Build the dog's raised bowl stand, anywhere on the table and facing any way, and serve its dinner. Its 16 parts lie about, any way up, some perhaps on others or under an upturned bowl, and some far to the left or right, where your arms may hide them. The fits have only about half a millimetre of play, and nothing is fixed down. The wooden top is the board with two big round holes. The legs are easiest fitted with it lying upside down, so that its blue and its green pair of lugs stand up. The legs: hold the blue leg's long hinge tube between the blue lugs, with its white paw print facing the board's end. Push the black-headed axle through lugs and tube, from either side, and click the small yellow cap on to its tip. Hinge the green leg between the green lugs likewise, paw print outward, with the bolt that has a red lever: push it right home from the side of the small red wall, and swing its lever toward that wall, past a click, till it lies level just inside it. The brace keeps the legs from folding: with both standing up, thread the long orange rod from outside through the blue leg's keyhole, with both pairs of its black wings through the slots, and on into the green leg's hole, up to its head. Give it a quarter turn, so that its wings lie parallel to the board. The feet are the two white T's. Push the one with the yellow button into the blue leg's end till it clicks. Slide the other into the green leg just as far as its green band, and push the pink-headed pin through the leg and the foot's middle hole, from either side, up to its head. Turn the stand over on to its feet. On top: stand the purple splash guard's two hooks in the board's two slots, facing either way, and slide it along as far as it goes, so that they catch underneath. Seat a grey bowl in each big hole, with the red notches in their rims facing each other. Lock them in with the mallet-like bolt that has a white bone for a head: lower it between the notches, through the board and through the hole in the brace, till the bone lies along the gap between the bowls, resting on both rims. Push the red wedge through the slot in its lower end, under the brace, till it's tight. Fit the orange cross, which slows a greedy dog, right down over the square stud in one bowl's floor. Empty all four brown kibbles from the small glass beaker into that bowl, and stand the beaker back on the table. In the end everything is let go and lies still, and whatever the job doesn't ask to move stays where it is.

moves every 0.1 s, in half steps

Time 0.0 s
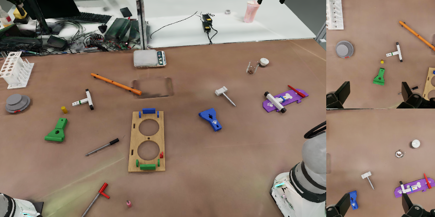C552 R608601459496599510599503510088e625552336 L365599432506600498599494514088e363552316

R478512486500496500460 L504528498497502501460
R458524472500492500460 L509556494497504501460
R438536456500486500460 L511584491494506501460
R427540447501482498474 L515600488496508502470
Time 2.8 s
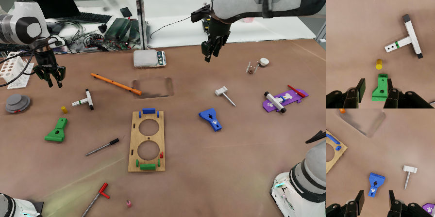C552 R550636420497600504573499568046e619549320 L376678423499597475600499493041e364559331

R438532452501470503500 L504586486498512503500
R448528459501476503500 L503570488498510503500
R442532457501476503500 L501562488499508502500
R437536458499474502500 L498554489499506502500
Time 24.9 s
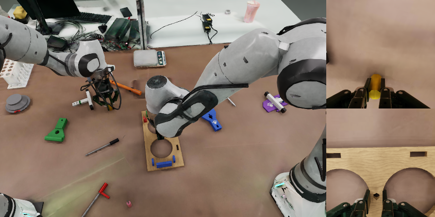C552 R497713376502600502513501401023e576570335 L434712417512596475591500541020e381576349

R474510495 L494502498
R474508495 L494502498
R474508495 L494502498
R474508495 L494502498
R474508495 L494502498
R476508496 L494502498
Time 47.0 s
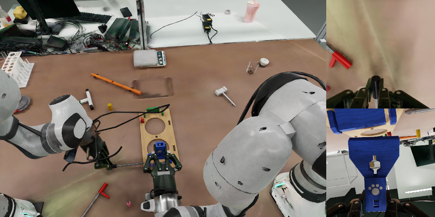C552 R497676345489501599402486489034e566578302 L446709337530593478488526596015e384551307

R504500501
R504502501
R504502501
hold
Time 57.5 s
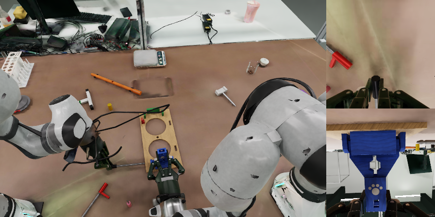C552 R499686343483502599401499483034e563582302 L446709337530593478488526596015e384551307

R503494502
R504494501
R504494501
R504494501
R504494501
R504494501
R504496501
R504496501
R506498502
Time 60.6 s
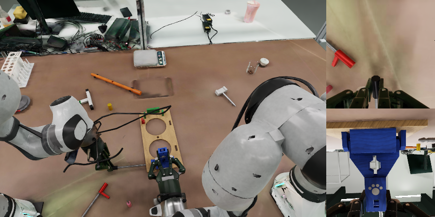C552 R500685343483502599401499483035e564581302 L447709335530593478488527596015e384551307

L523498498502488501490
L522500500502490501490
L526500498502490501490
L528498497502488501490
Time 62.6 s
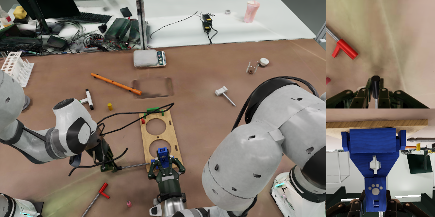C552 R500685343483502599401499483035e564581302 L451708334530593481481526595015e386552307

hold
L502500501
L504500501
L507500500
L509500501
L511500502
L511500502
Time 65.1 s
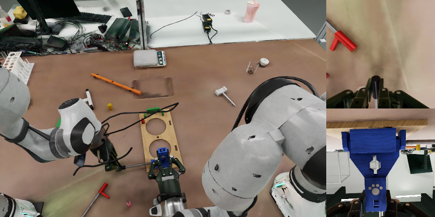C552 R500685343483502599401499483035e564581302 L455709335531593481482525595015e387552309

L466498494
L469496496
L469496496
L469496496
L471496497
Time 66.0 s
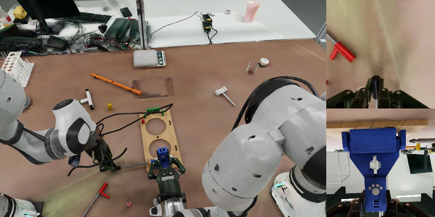C552 R500685343483502599401499483035e564581302 L450709335530594481481525595015e386552307

L508492496
L506496494
L505502496
L502504497
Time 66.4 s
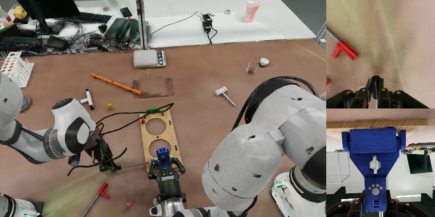C552 R500685343483502599401499483035e564581302 L451708334530593481482525595015e385551306

L501504498
hold
hold
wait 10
L503500502
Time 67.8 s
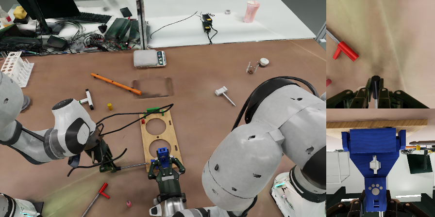C552 R500685343483502599401499483035e564581302 L450708334530593481482526595015e385551306

L503500502
L505500503
L507504504
L509510504
L509510504
L508508506
L507506504
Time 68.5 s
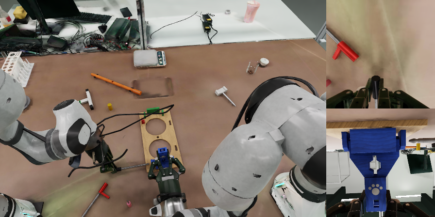C552 R500685343483502599401499483035e564581302 L451709334530593480482526595015e386552308

L506504506
L506502506
L504500508
L504500505
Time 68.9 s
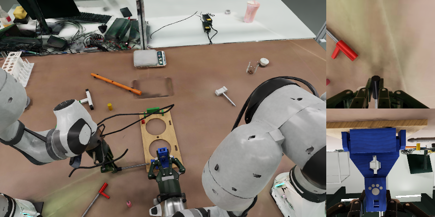C552 R500685343483502599401499483035e564581302 L451709334530593481481526595015e386552308

L502500504
hold
hold
L503502499
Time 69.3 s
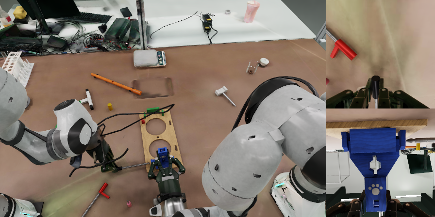C552 R500685343483502599401499483035e564581302 L451709334530593481481525595015e386552308

L504502501501500503490
L509502501
L510500499
L513500499
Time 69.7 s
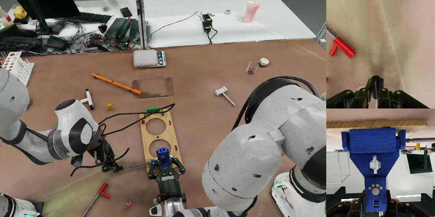C552 R500685343483502599401499483035e564581302 L452710335531593481481525595015e387552309

L511500498
L513500499
L516500498
L520500499
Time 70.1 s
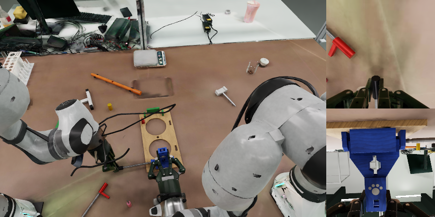C552 R500685343483502599401499483035e564581302 L452710335530593481482525595015e387552309

L523500498
L526498500
L528498502
L519500503
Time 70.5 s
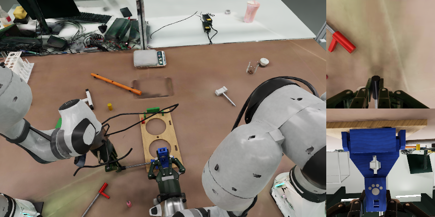C552 R500685343483502599401499483035e564581302 L455710335531593481482525595015e388553310

L509502501
hold
hold
hold
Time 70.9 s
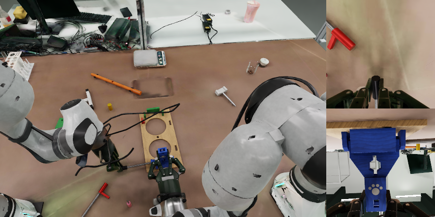C552 R500685343483502599401499483035e564581302 L456710335531593481482525595015e388553311

hold
hold
hold
hold
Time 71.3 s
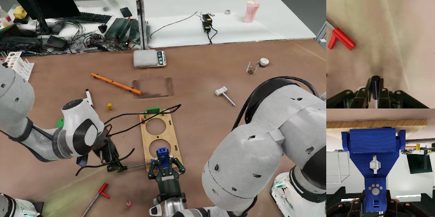C552 R500685343483502599401499483035e564581302 L457710335530594481481525595015e388553311

hold
L496500502
L496500502
L496500502
L501498503
L508498503
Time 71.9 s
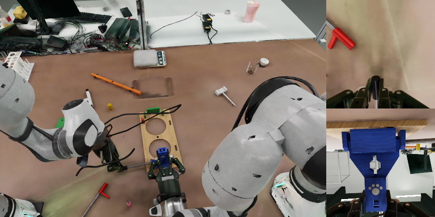C552 R500685343483502599401499483035e564581302 L457710335529594481481525595015e388553311

L509498504
L517498504
L521498504
L523498505
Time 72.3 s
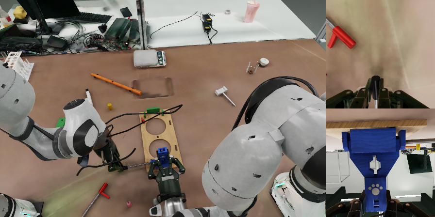C552 R500685343483502599401499483035e564581302 L457710335528594481481525595015e389553311

L527498506498500499490
L529498507
L527498506
L527498506496500499490
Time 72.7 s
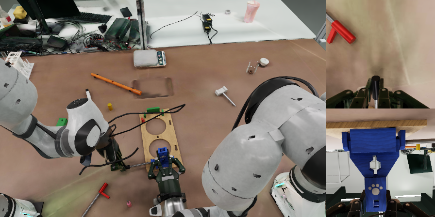C552 R500685343483502599401499483035e564581302 L460709336528594481481524595015e389554312

L530498505
L527498506
L528498504
L528498504
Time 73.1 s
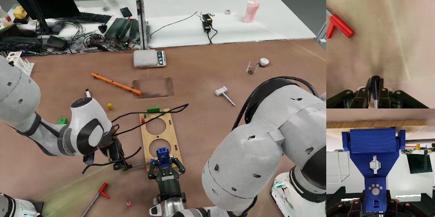C552 R500685343483502599401499483035e563581302 L462709336527594481481524595015e390555313

L527498503
L522498503
L518498502
L513498502
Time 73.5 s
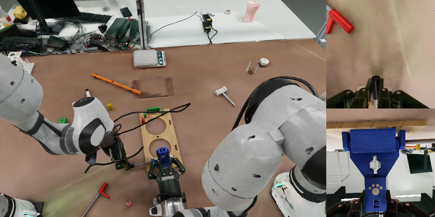C552 R500685343483502599401499483035e563581302 L464709337528594481481525595015e391555313

L512498501
L510498499
L510498499
L510498499
L509498501
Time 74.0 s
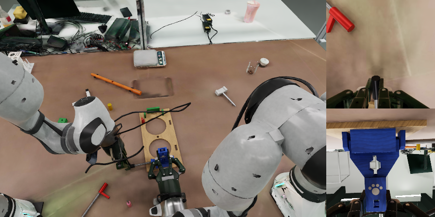C552 R500685343483502599401499483035e563581302 L464709337528594480481526595015e391555314

L507498500
L504498501
L504498501
L504498501
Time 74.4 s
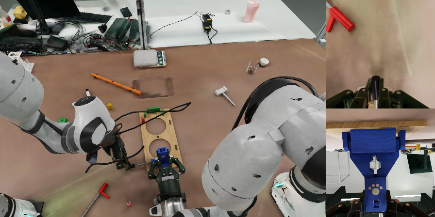C552 R500685343483502599401499483035e563581302 L464709337528594480481526595015e391555314

R500500500500500500518 L504498501
R500500500500500500518 L504498501
R500500500500500500518 L504498501
R500500500500500500512
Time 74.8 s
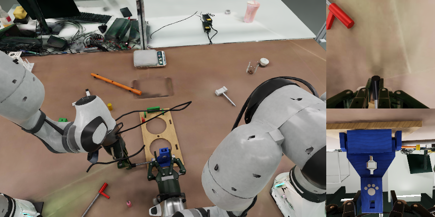C552 R499685343483502599401499483052e563581302 L466709337529594480481526595015e391555314

L496500495
L492500494
L492498494
L492498494
L491498496
L491498496
L491498496
L491498496
L492498497
R504478483 L492498497
R508456467 L492498497
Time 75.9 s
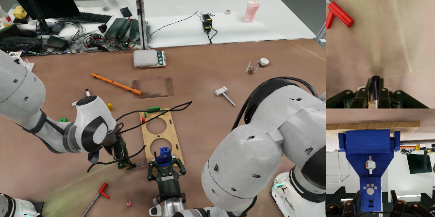C552 R499685343483502599401499483052e564580302 L466709337529594479481527594015e391556314

R524424449492506509489 L492498497
R544396438483510518489 L494498498
R574402460475516527490
R596418489473518533500
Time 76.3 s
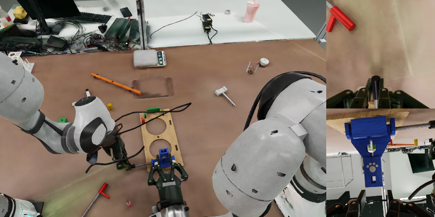C552 R502676335486507599401491487041e570574301 L465709336528594480481526595015e391555314

R597446514476516529500 L502498504
R602478541473516533500 L502498504
R604498557470518535500 L502498504
R585502549474516528500 L503498502
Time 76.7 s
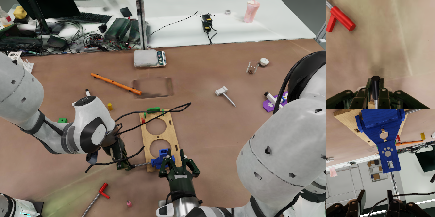C552 R513672339490517598403477494041e580565303 L465709337528594480481526595015e391555314

R570502558473518530500 L503498502
R557504566470520535500 L503498502
R542508578465522542500 L503498502
R531510588462524542500 L503500502
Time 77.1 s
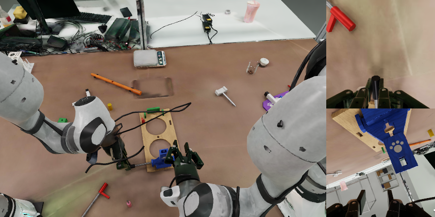C552 R517675348494529596407463505041e587560308 L465709337528594480481526595015e391555314

R518506589463524545500 L503500502
R504504584463524545500 L503500502
R494504578465522546500 L503500502
R485504574467520546500
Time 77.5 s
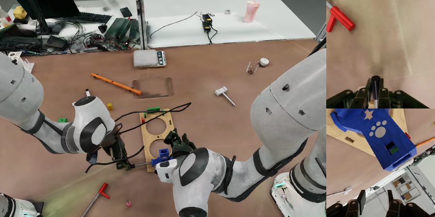C552 R516678361498545589417449524041e593556314 L465709337528594480481526595015e391555314

R479504572469520547500
R475504570469520547500
R469504568469520547500
R463502567469520547500
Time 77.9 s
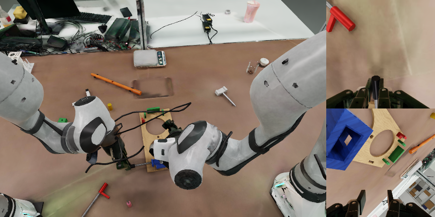C552 R513681371496558581431440540041e596555318 L465709337528594480481526595015e391555314

R459500566468520548500
R456498567468522548500
R453498567469522547500
R450498565469522547500
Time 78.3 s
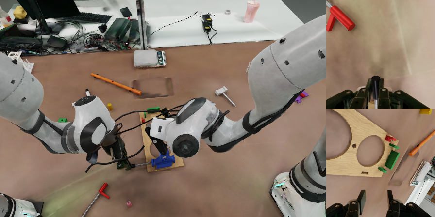C552 R508683381491570571448436557041e597555323 L465709337528594480481526595015e391555314

R445500565469522547500
R444506563469524547500
R438512565469524547500
R434518564469524544500
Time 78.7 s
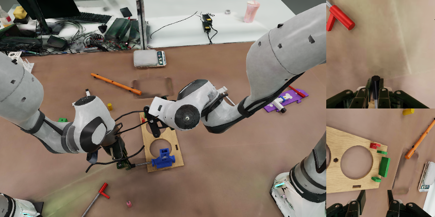C552 R502683390481577560468437571041e597556328 L465709337528594480481526595015e391555314

R429520563467524543500
R426518564466524545500
R420518562466526545500
R419516561464526543500
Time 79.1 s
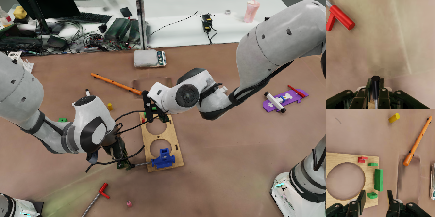C552 R494686398471581550485444582041e593560336 L465709337528594480481526595015e391555314

R412514557464528543500
R406512555463528545500
R399510551463528545500
R393508546463526545500
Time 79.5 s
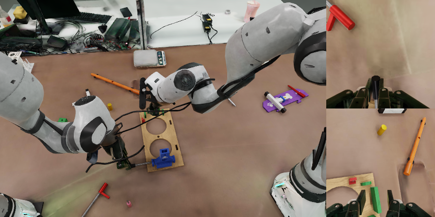C552 R483688405460582540503458591041e588566344 L465709337528594480481526595015e391555314

R386506538463526545500
R379504530463526545500
R406500522472520534500
R405502521473520533500
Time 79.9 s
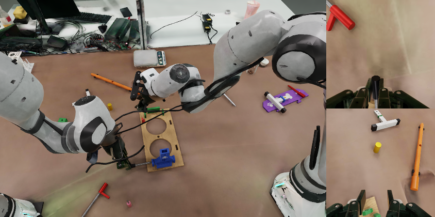C552 R470690408449580532516473595041e583574352 L465709337528594480481526595015e391555314

R401500523471522536500
R412496521475520531500
R409504526475520531500
R412510528476518529500
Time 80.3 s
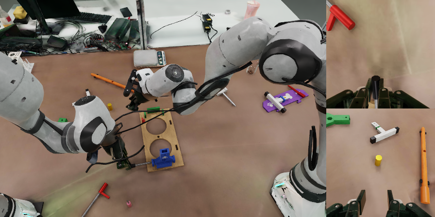C552 R460692409442577527525485596041e580581357 L465709337528594480481526595015e391555314

R415512527476518529500
R420512526478516526500
R440506522483514522500
R450504522486512517500
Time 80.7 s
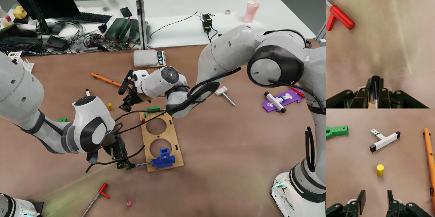C552 R452695411437574524529494595041e577589362 L465709337528594480481526595015e391555314

R458502520491512513500
R461502520491510511500
R463500516493510510500
R466502516492510509500
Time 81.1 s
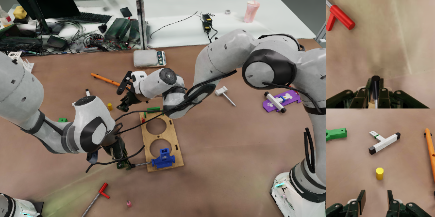C552 R449697412435572524530496595041e575593364 L465709337528594480481526595015e391555314

R467504517493510507500
R468504515493508507500
R468502515493508507500
R474500514493508507500
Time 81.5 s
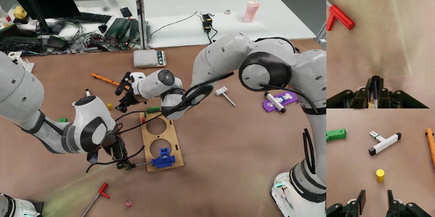C552 R447699413434572523531497595041e574596364 L465709337528594480481526595015e391555314

R478496515494508506500
R483494515495508504500
R486490514495508504500
R487490513495508504500
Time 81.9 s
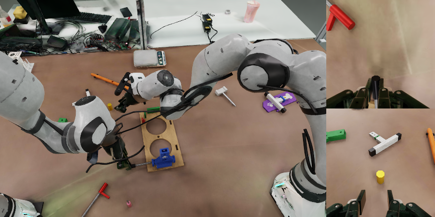C552 R446699413434571523531498595041e574597365 L465709337528594480481526595015e391555314

R487490513495508504500
R489494509496506502500
R493498507
R497500505
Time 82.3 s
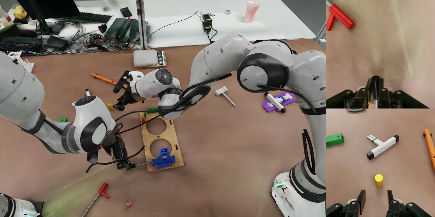C552 R444698414434571524534500594041e574597365 L465709337528594480481526595015e391555314

hold
hold
hold
hold
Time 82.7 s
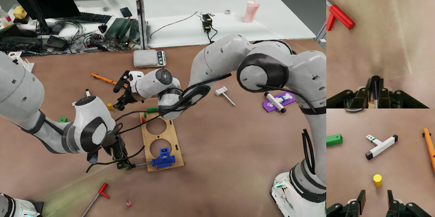C552 R444699415434571524535501594041e574598365 L465709337528594480481526595015e391555314

hold
hold
hold
hold
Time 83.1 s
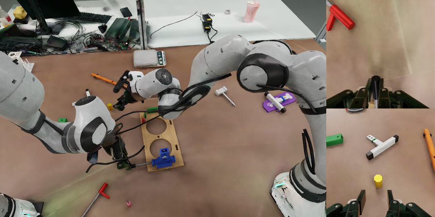C552 R444699415434571524534500594041e574598365 L465709337528594480481526595015e391555314

hold
R484518506
R465536513500498500500
R465534513
R457542517
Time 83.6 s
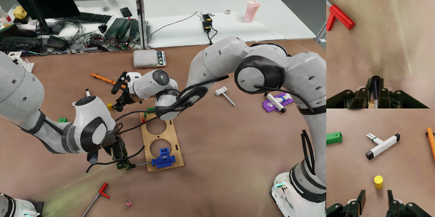C552 R442702415434572523533500594041e573602367 L465709337528594480481526595015e391555314

R457542522
R457540522501498503500
R463530516
R467526514
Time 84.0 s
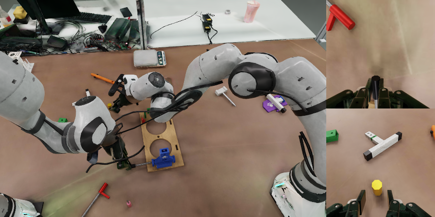C552 R437707418434571523533500595041e571611369 L465709337528594480481526595015e391555314

R471522512
R475518510
R477516506
R482512502
